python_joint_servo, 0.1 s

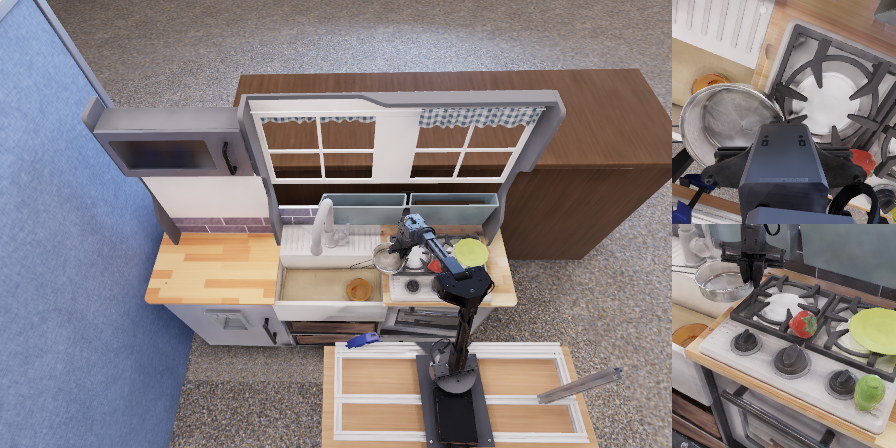R joints 15 17 11 4 63 -9, 321 104 65, -5 5 -100, 38 -92 -6, 7. Camera -212 242 1057, 53 5 -84, 4 -100 -3
arm.servo_j([0.262, 0.294, 0.192, 0.071, 1.101, -0.154])
arm.gripper.move(0.007)

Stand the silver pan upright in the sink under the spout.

arm.servo_j([0.374, 0.305, 0.173, 0.093, 1.108, -0.076])
arm.gripper.move(0.000)
